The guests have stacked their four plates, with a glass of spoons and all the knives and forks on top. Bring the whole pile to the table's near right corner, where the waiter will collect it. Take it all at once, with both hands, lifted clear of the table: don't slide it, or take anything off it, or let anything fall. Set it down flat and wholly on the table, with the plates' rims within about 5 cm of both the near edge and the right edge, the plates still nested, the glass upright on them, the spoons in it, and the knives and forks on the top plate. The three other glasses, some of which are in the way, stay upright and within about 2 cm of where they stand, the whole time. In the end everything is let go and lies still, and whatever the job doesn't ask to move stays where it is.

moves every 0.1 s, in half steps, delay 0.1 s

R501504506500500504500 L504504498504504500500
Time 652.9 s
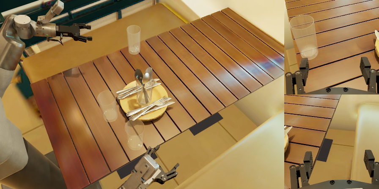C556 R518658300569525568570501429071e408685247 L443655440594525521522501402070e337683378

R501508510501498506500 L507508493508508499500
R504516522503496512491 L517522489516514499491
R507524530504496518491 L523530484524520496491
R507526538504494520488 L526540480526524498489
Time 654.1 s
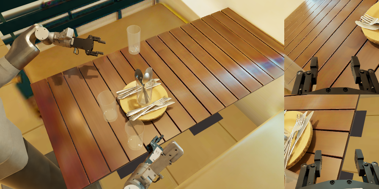C556 R520673318547544576571533437044e423683252 L456670431598514488482551416043e334680387

R505528536504494522494 L527534484530526495494
R507532532500494522500e547468438 L527532484530524497500
R507536530498494522500e547470460 L527530484528524498500
R507534530500494522500 L527530484528526496500
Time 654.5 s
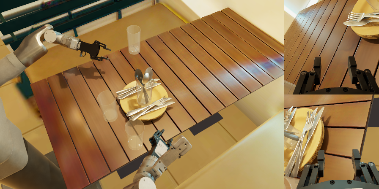C556 R521678326537547580567547442037e431679246 L461676427595516473470568434036e338678394

R507530532502494522500 L527530486530526495500
R507528532502496522500 L527528486530526495500
R505528530502496522500 L525526486530526495500
R503526530502494522500 L525526488528524498500
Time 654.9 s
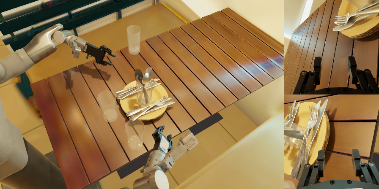C556 R522684334524550583560560446037e439674245 L467683423588521458461583460036e347675401

R505526530502494520500e540474501 L525524488528524498500
R506526528502494520500 L525524486530526495500
R504526526502494522500 L523522486530526495500
R503522530502494522500 L523520488528524496500
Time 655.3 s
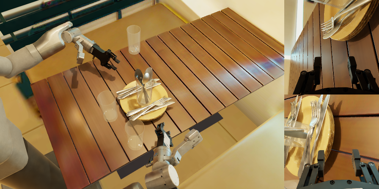C556 R522689339514551585553568450037e445670246 L470689420581528449458589483036e355671405

R502524528502494522500 L523518488528524494500
R504522524502496522500 L523518486528526494500e519442559
R502522522502496522500 L523516486528526496500e501408588
R502520520502494520500 L509532493536528499500e507398588
